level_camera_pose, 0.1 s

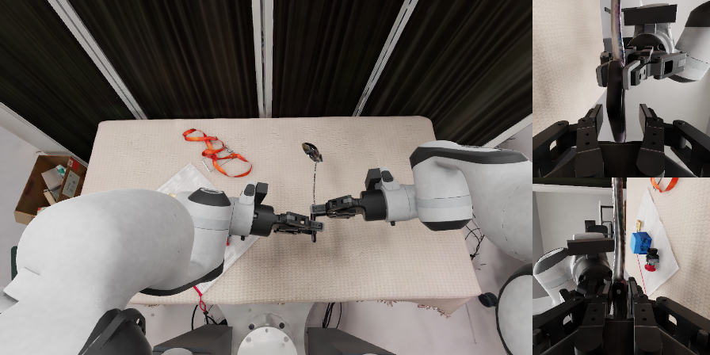R 127 693 203, -98 20 -4, 20 98 1, 19. L 112 690 158, 97 20 -10, 20 -98 -3, 42. Camera 867, 0 92 39, 100 1 0
R532673301402520496520598501019 L528673289597520490520402497042

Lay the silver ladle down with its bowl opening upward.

R532673301402520496520598501000 L528673290597520490520402496042
